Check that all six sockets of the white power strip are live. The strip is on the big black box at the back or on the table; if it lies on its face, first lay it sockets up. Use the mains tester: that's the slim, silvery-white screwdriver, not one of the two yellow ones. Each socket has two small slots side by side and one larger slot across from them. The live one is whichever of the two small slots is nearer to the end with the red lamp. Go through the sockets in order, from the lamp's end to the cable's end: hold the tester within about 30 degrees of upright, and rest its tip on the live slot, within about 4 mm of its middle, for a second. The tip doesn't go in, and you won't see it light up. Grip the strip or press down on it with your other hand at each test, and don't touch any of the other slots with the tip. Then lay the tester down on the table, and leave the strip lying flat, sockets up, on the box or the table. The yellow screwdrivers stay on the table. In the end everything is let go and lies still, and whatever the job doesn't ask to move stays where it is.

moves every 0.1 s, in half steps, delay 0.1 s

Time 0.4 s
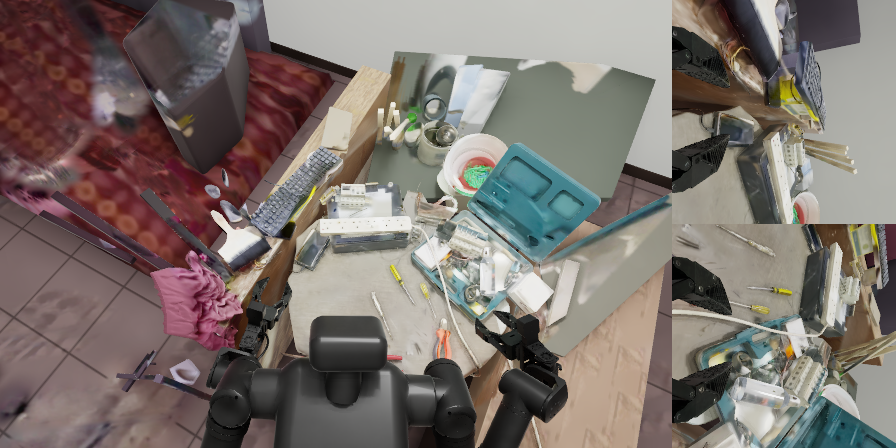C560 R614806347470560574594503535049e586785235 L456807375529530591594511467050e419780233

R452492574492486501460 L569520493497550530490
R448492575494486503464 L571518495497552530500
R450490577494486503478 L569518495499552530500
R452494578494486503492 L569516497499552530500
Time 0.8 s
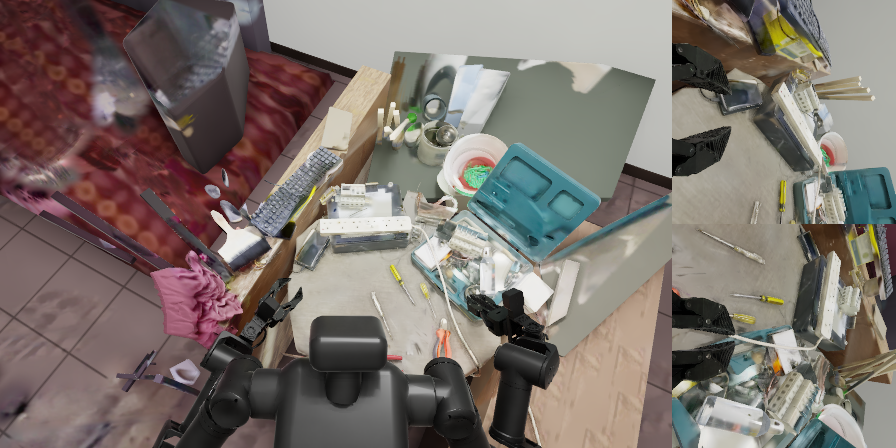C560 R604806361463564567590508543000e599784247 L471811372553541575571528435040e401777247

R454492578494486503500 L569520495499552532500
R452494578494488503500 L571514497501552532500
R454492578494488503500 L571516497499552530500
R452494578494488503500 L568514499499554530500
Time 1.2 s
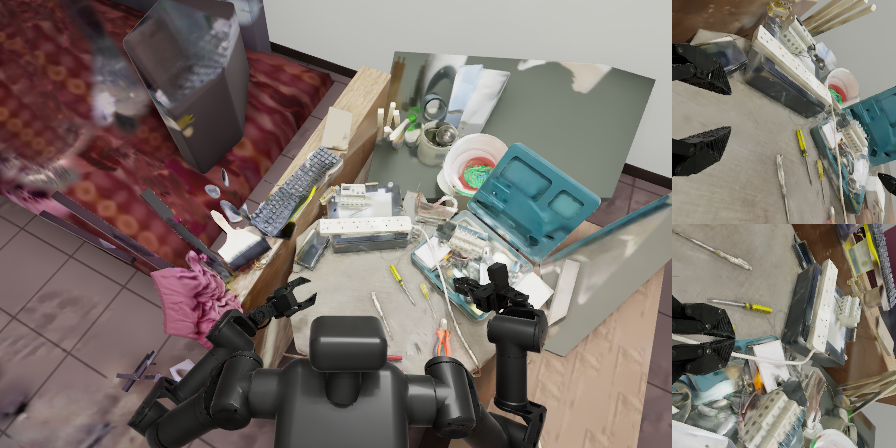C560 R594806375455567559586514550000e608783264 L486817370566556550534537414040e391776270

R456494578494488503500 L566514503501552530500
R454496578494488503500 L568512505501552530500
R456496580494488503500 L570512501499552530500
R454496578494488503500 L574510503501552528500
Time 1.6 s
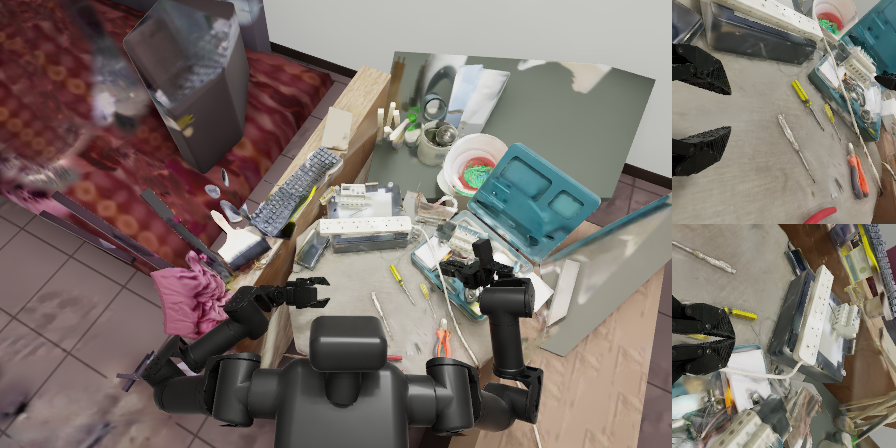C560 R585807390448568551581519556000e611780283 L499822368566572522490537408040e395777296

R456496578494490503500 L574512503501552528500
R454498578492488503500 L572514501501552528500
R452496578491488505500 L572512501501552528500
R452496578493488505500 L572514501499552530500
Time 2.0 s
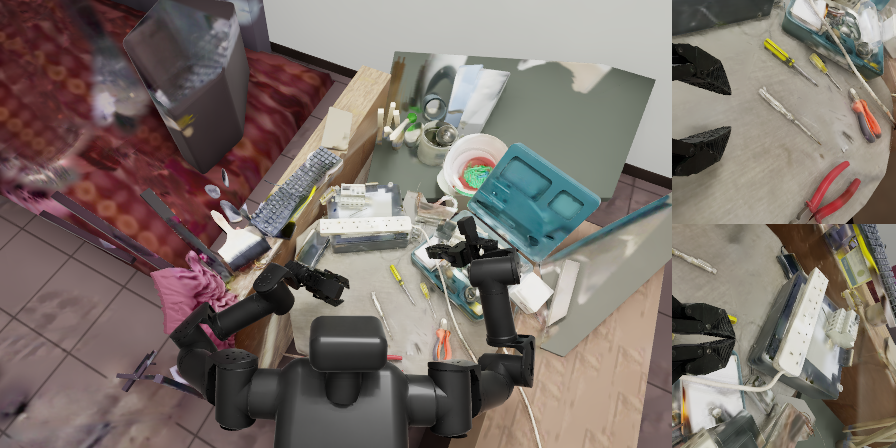C560 R576808405443570542576526560000e609774302 L513826366553585498449529419040e410777318

R452498578494490503500 L572514503499552530500
R452502578494490503500 L570516503499550528500
R450500577493488505500 L568516503499550530500
R453500572493488505500 L564516500499548528500
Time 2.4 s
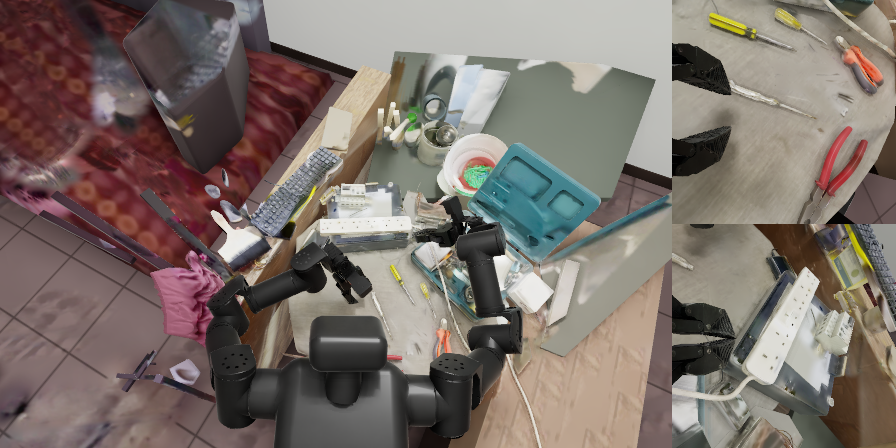C560 R567810419437570533570531565000e602767319 L526830365529594480418513445040e432772335

R455500568494490503500 L562514500499546526500
R467498549496494504500 L540512502500530520500e591442539
R477494532 L526506505501518512500e555448528
R492496515 L503504512503508508500
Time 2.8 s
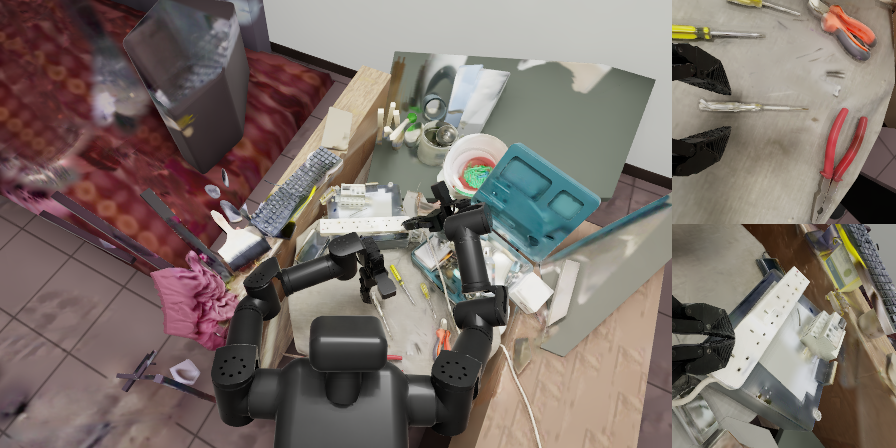C560 R560811429434570528566535567000e595761330 L536832364510596474406501466040e451764343

R495498506 L504500504
hold
hold
hold
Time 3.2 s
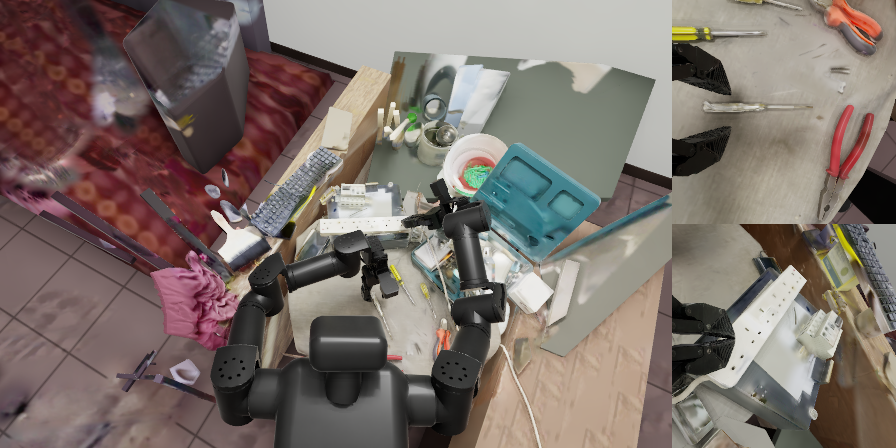C560 R560810430434570528566535567000e593760332 L536832365509596475406500467040e453762344

R500506500504492498500 L502510498
R502514500509486495500 L504520496500498500500
R508526501515482491500 L507542491500496500500
R512534501521476490500 L509558487500494500500e509510495
R513538495513484493500 L505554488e509506495
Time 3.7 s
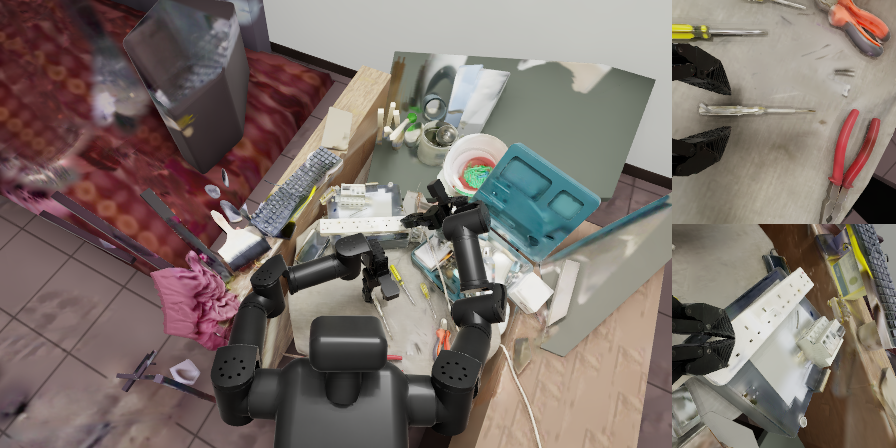C560 R560813431434570527556522580000e594760331 L538839364511596475407501464040e454763344

R509534493502494496500 L498540496500498502500
R504520496 L500524498
R500514498 L501518494
R500508500 L500508496
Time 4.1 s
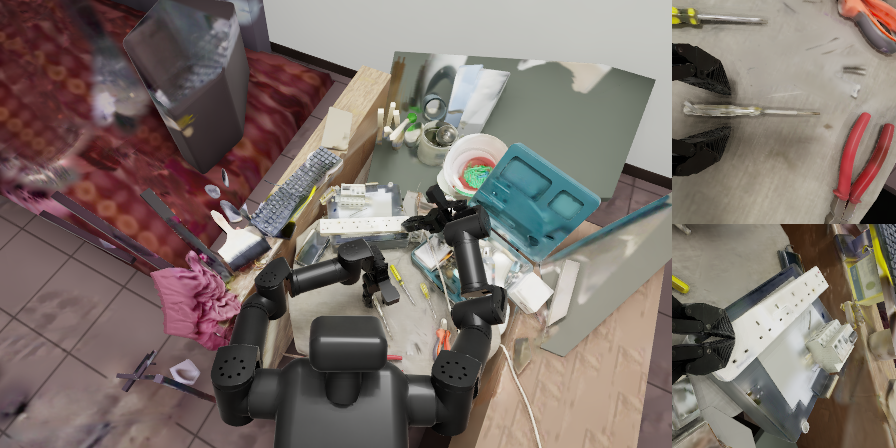C560 R561818430434570526555521581000e594761330 L538845363510596475407500463040e456764343

R500504498 L500504498
R500504498
R500504498
R502504498
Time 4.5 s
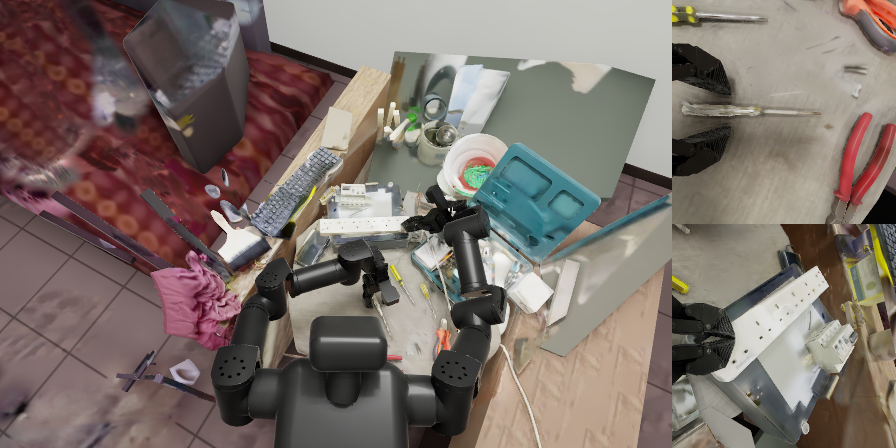C560 R561818431434570526554521581000e594761330 L538845363510596475407500463040e456764343

R502504498
R502504498
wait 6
R500504500 L500500500500500500460
R500506500 L500500498500500500460
R500506500 L500500498500500500470
R500508498 L498502498500498500488
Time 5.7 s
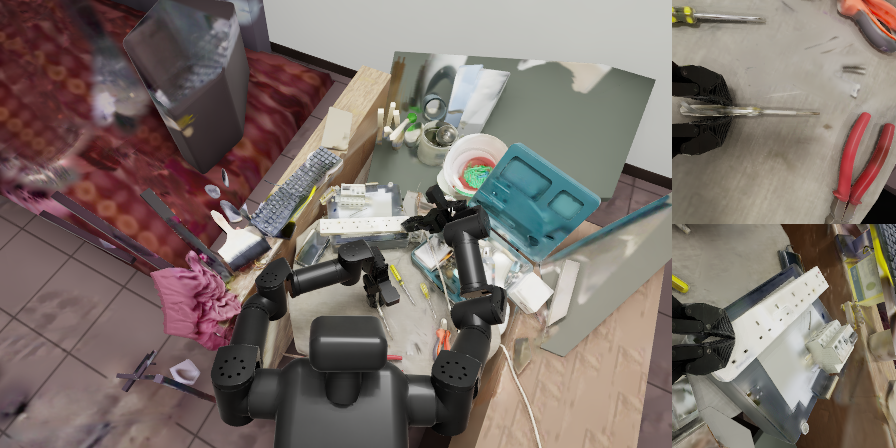C560 R561818431434570527554520582000e594762330 L538845363510596475407500463013e456764343

R500508498 L498494498500498500488
R500508498 L498486500500500500488
R500508498 L488454515508504501490
R500508498 L481424530516506500490
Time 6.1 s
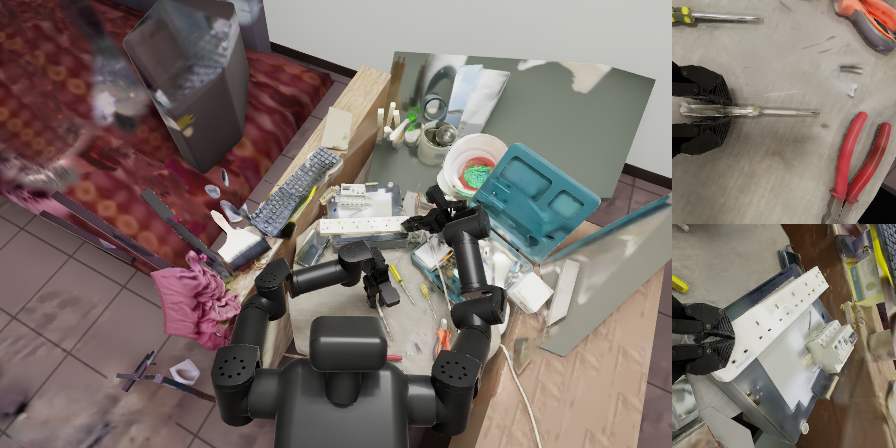C560 R561818431434570527554520582000e594762330 L537842362509597476407500464013e453763344

R500508498 L466396561532512497490
R500508498 L452384580547518497490
R500508498 L442380593555520497490e417420528
R500508498 L440382594557522498490e416420520
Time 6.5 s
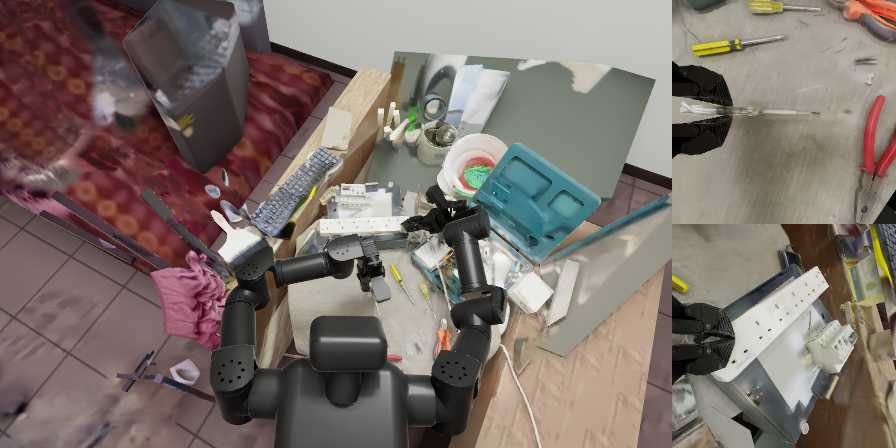C560 R561818431434570527554520582000e594762330 L529821377510599504403511477013e440753347

R500508498 L434392600558524500490
R500508498 L434400596557522498490
R500508498 L432410594557522498490
R500508498 L432418592556522500490
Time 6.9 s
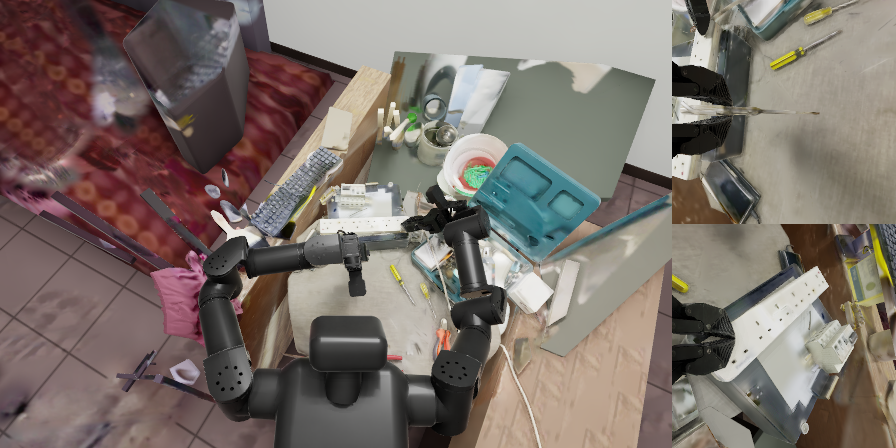C560 R561818431434570527554520582000e594762330 L516801397516589543402518500013e423741347

R500508498 L433428590556522500490
R500508498 L433434590556522500490
R500508498 L431446588554520499490
R500508498 L431454588554520499490
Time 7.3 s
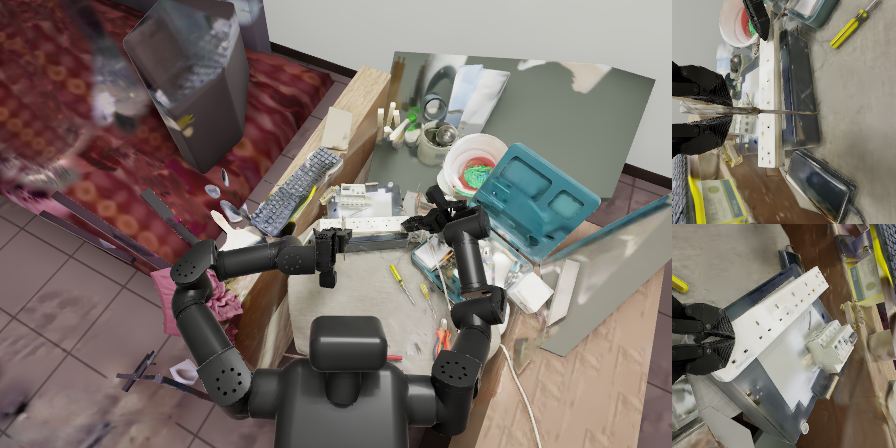C560 R561818431434570527554520582000e594762330 L504787417527563573404514524013e407738340

R500508498 L431468582552520499490e435522447
R500508498 L430482577548518499490e447532450
R500508498 L444502561534512497490
R500508498 L455516546524508500490
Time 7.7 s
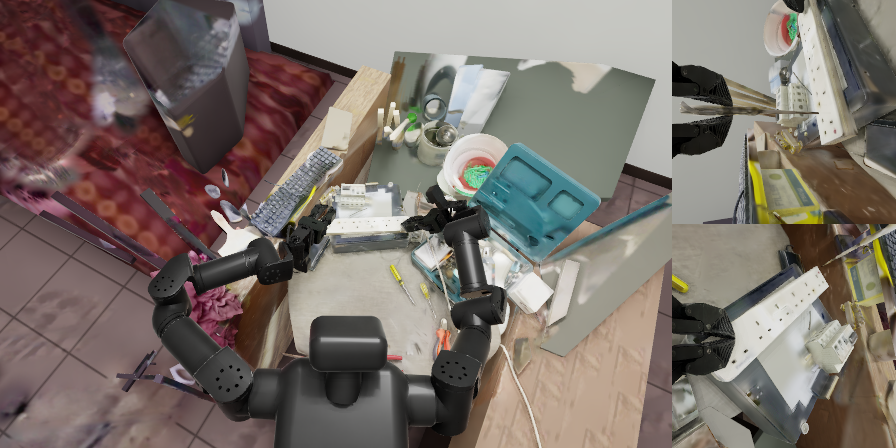C560 R561818431434570527554520582000e594762330 L492781434541532586409502542013e397741332

R500508498 L478520522512504501490
R500508498 L485520509
R500508498 L496506502
R500508498
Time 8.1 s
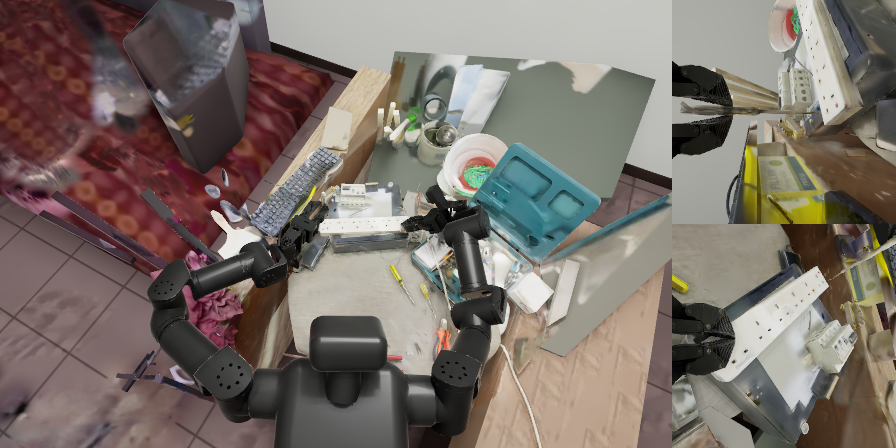C560 R561818431434570527554520582000e594762330 L490784435541530586410500543013e395743330

R500508498
R500508498
R500508498
R500508498
R500508498
R500508498
R500508498
R500508498
R500508498
R500508498
R500508498
R500508498 L503504494
R500508498 L503508490
R500508498 L503512492
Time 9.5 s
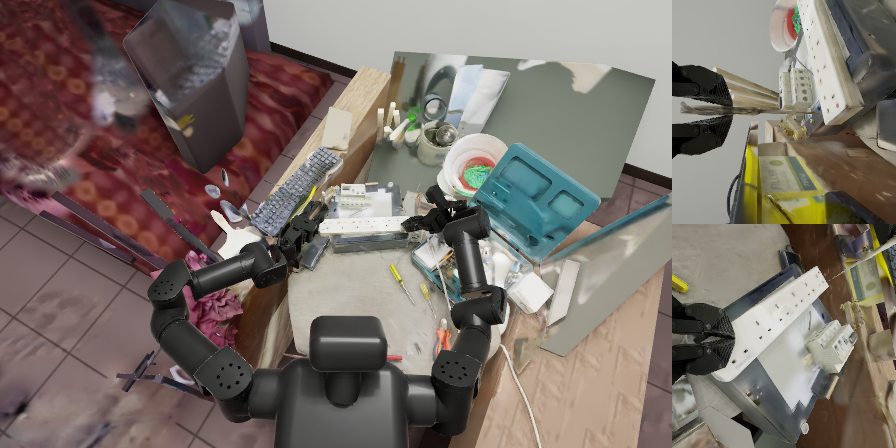C560 R561818431434570527554520582000e594762330 L490784435541529586410500543013e395743330

R500508498 L500514496
R500508498 L500512498
R500508498 L500514498
R500508498 L500516498
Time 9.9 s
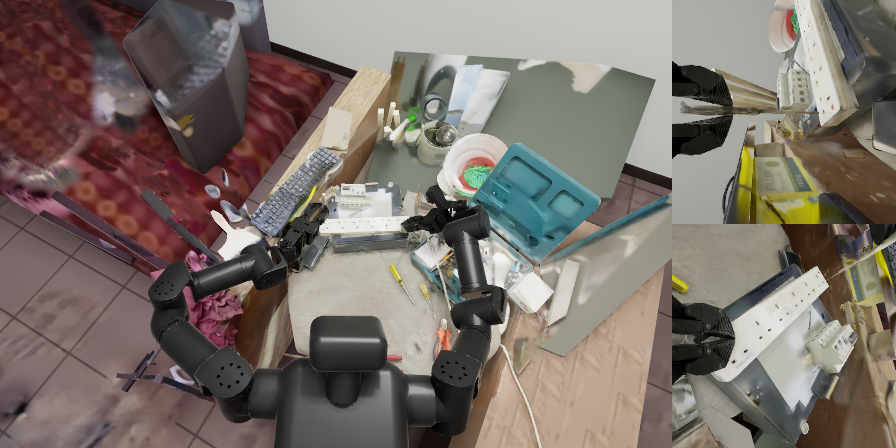C560 R561818431434570527554520582000e594762330 L490785435541529587410500543013e395744330

R500508498 L502518498
R500508498 L504512498
R500508498 L504508496
R500508498 L504504496
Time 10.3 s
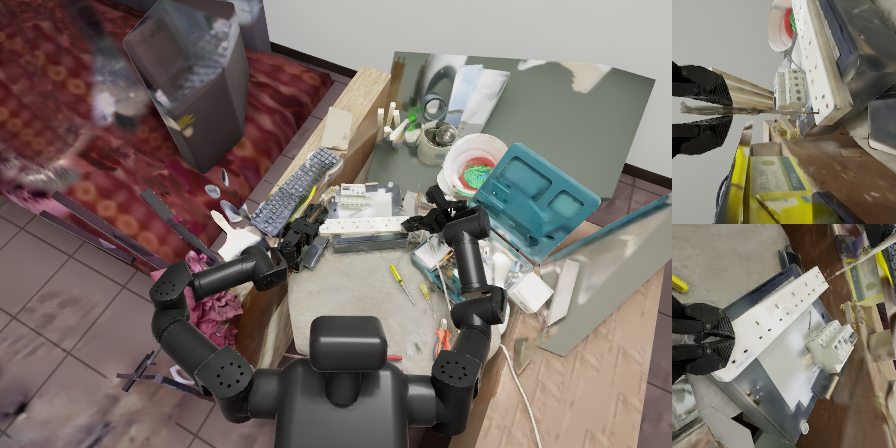C560 R561818431434570527554520582000e594762330 L490787435541529587409500543013e396745330

R500508498 L504504498
R500508498 L504504498
R500508498 L504504498
R500508498 L502504498
R500508498 L500504498
R500508498 L500504498
R500508498 L500504498
R500508498 L500504498
R500508498 L500504498
R500508498
R500508498
R500508498
R500508498
R500508498
R500508498
R500508498
R500508498
R500508498
R500508498 L500488500
R500508498 L500474500
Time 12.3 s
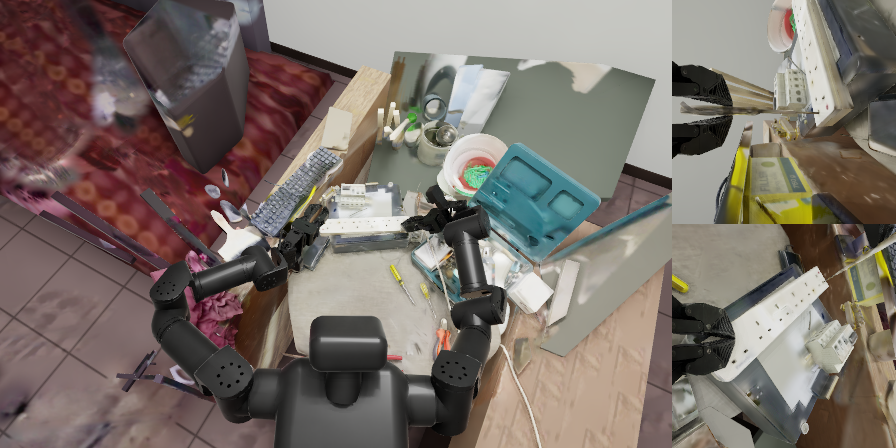C560 R561818431434570527554520582000e594762330 L490787434541530586410500543013e396744330

R500508498 L516468502
R500508498 L531462507
R500508498 L558468508
R500508498 L571478509
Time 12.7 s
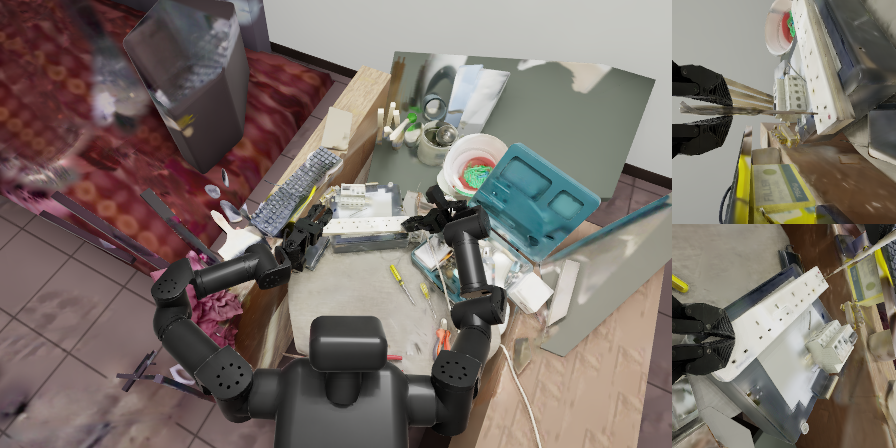C560 R561818431434570527554520582000e594762330 L496785433541531586410500543013e399744333

R500508498 L555492510
R500508498 L531500507
R500508498 L507494511
R500508498 L501488508
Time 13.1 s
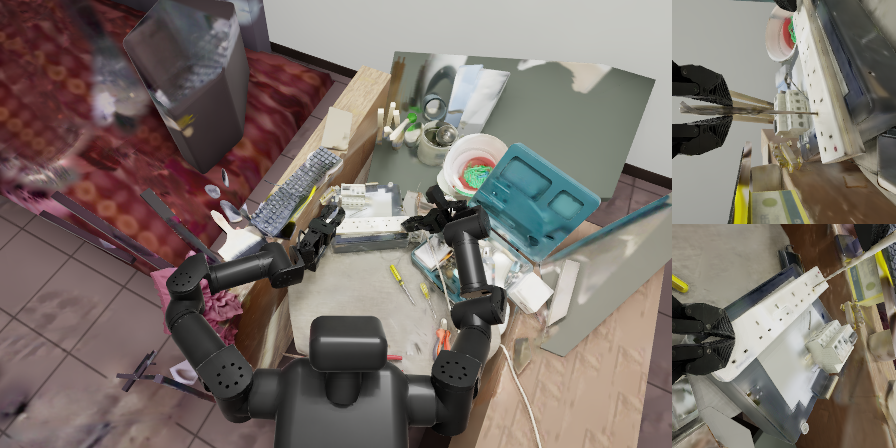C560 R561818431434570527554520582000e594762330 L504787434541531586410500543013e404746337

R500508498 L499486508
R500508498 L499486508
R500508498 L499484508
R500508498 L499484508
R500508498 L499486506
R500508498 L500488504
R500508498 L500492504
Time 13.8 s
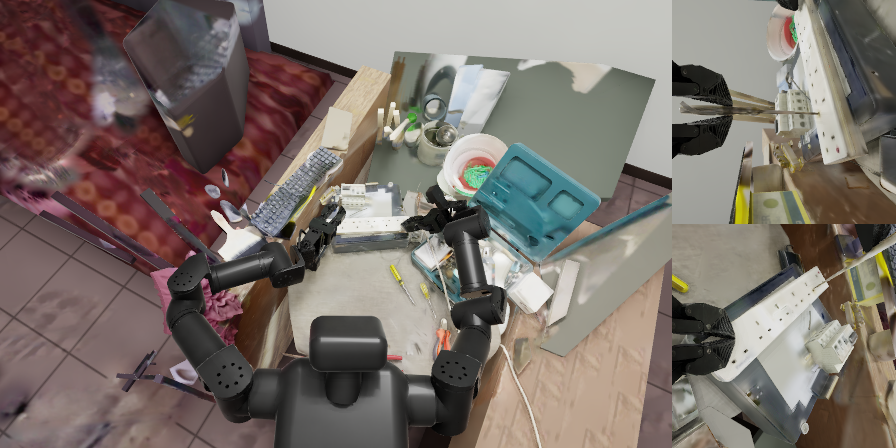C560 R561818431434570527554520582000e594762330 L504786434541530586410500543013e405746337

R500508498 L500494502
R500508498
R500508498
R500508498
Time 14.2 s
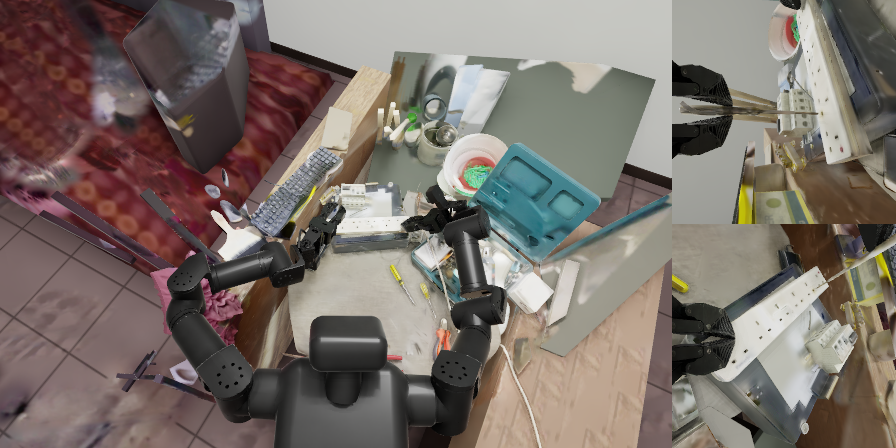C560 R561818431434570527554520582000e594762330 L504785434541530586410500543013e405746337

R500508498
R500508498 L500504500
R500508498 L500510500
R500508498 L498516500
R500508498 L500520498
R500508498 L500514498
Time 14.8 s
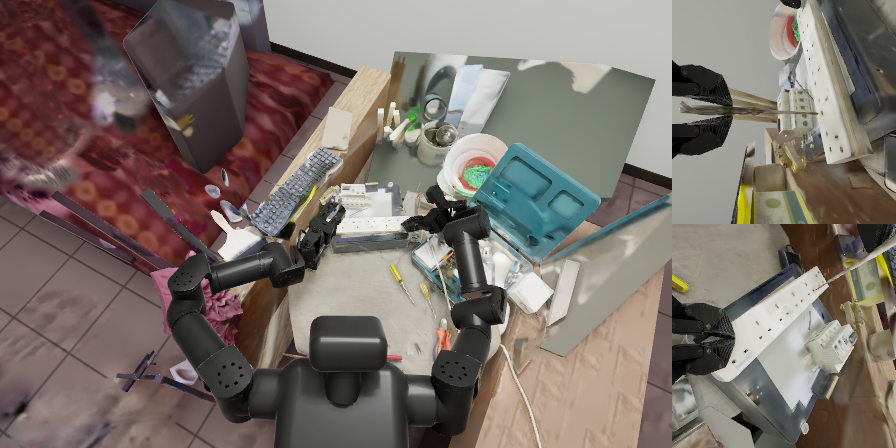C560 R561818431434570527554520582000e594762330 L504786435541529587410500543013e405747337

R500508498 L500510496
R500508498 L500508498
R500508498 L500508498
R500508498 L500508498
R500508498 L500508498
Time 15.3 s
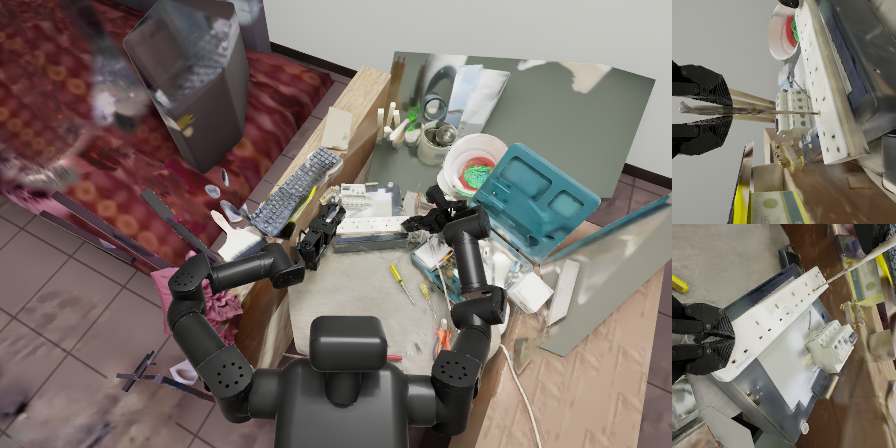C560 R561818431434570527554520582000e594762330 L504787435541529586410500543013e405747337

R500508498 L500504498
R500508498 L500504498
R500508498 L500504498
R500508498 L500504498
R500508498 L500504498
R500508498 L500504498
R500508498
R500508498
R500508498
R500508498
R500508498
R500508498
R500508498
R500508498
R500508498
R500508498 L500488500
R500508498 L500474500
R500508498 L516468502
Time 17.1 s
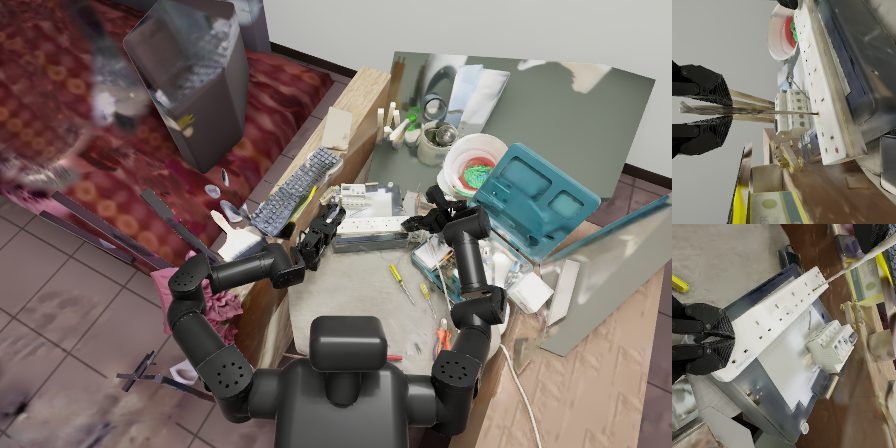C560 R561818431434570527554520582000e594762330 L504787434541531586410500543013e406747338

R500508498 L529462507
R500508498 L555468510
R500508498 L567478513
R500508498 L553490509
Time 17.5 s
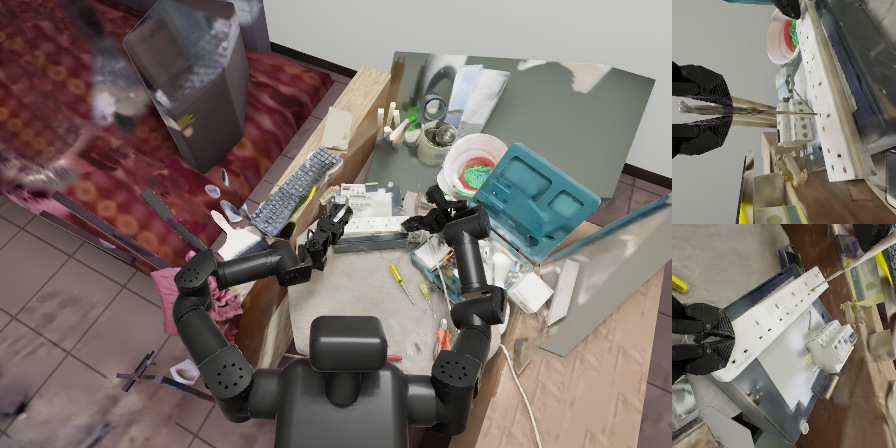C560 R561818431434570527554520582000e594762330 L514785434541531586410500543013e410747340

R500508498 L531498509
R500508498 L509494511
R500508498 L501486508
R500508498 L497486508
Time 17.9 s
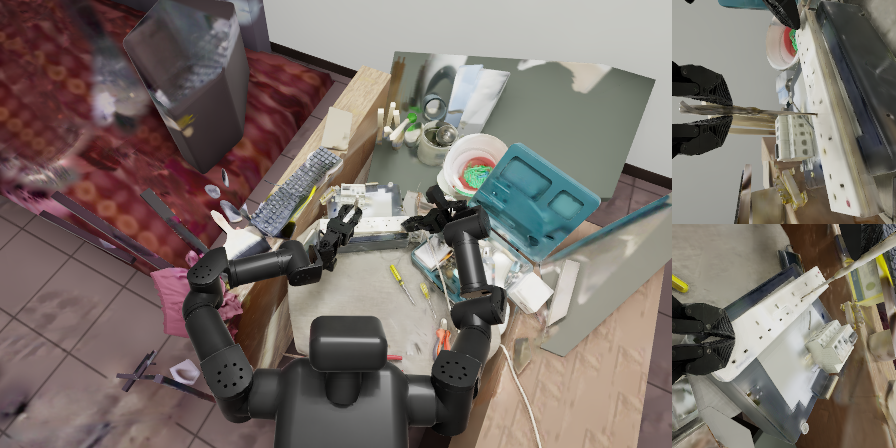C560 R561818431434570527554520582000e594762330 L518787434541531586410500543013e415748343

R500508498 L497486508
R500508498 L497486508
R500508498 L497486508
R500508498 L497486508
R500508498 L499488506
R500508498 L500490504
R500508498 L500494502
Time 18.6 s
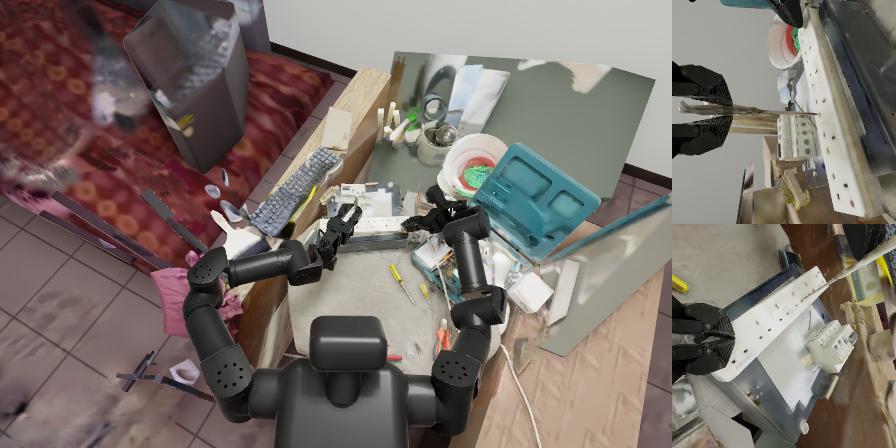C560 R561818431434570527554520582000e594762330 L518786434541530586410500543013e415748343

R500508498 L500496502
R500508498
R500508498
R500508498
R500508498
R500508498 L498504498
R500508498 L498508496
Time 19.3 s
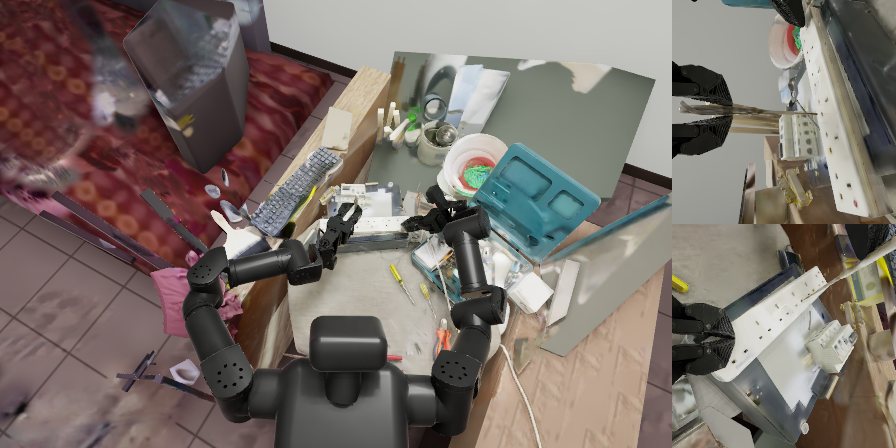C560 R561818431434570527554520582000e594762330 L518785435541529586410500543013e415748343

R500508498 L498516496
R500508498 L501520494
R500508498 L500516496
R500508498 L502510496
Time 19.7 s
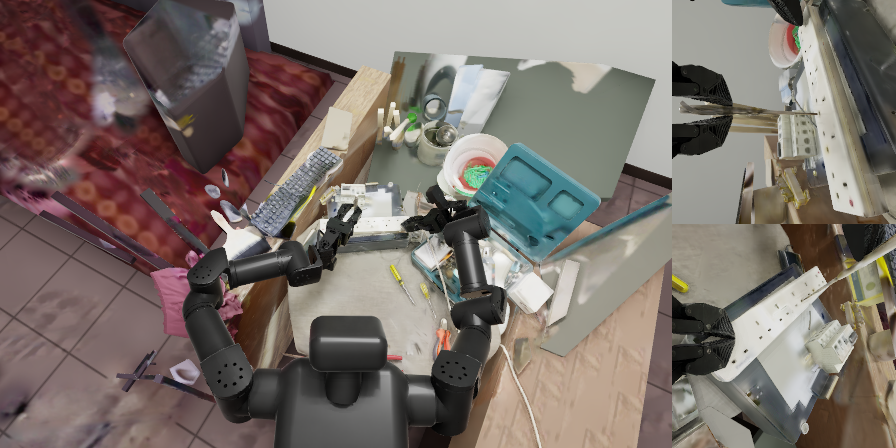C560 R561818431434570527554520582000e594762330 L517787435541529587409500542013e415749342

R500508498 L502506496
R500508498 L502506496
R500508498 L502506496
R500508498 L502504496
R500508498 L502504498
R500508498 L502504498
R500508498 L502504498
R500508498 L500504498
